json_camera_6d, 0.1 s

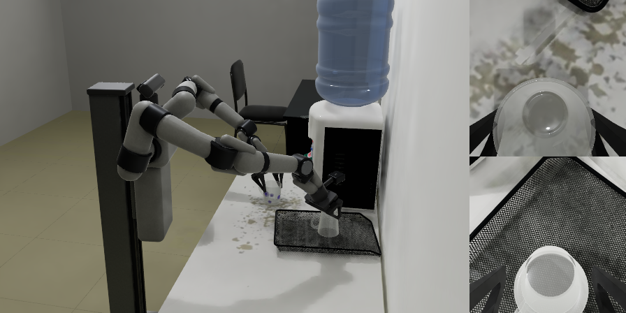R 326 190 1785, 47 66 58, 56 28 -78, 77. L 147 121 2029, 29 94 -18, -87 17 -47, 72. Base. Camera 873, 0 -94 -34
{"right": {"position": [0.326, 0.190, 1.785], "rotation": [0.679, -0.694, 0.240, 0.564, 0.284, -0.775], "gripper": 0.077}, "left": {"position": [0.147, 0.121, 2.029], "rotation": [0.410, -0.290, -0.865, -0.866, 0.174, -0.469], "gripper": 0.072}, "base": [0.000, 0.000, 0.000]}

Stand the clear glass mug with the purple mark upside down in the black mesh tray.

{"right": {"position": [0.315, 0.176, 1.779], "rotation": [0.677, -0.697, 0.236, 0.572, 0.297, -0.765], "gripper": 0.078}, "left": {"position": [0.138, 0.114, 2.025], "rotation": [0.451, -0.324, -0.832, -0.856, 0.105, -0.505], "gripper": 0.064}, "base": [0.000, 0.000, 0.000]}
